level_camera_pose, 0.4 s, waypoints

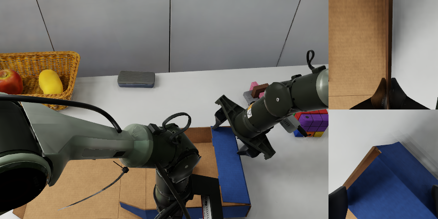R 155 571 422, -26 92 31, 64 40 -66, 75. L 10 607 254, -4 100 1, 3 1 -100, 2. Camera 652, 0 75 66, 100 0 0
R539643356474592531564540434075 L502652313496600501503501400002

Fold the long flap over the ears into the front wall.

R540649355490599509585514449057 L504652314499600502505502400000
